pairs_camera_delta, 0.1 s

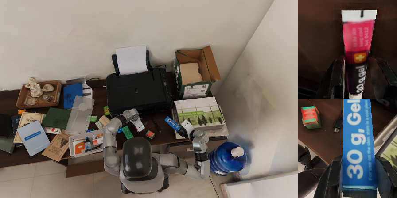R 190 190 1036, -51 -4 86, 70 -61 38, 31. L -92 180 1194, 0 53 85, -83 47 -29, 25. Camera 1131, 0 -52 -85

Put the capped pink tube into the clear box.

R: position x=+0 y=+0 z=+0 rotation rx=+0.0 ry=+0.0 rz=+0.1 grip=-31 | L: position x=-7 y=-28 z=-56 rotation rx=-0.3 ry=+0.6 rz=+0.1 grip=-7
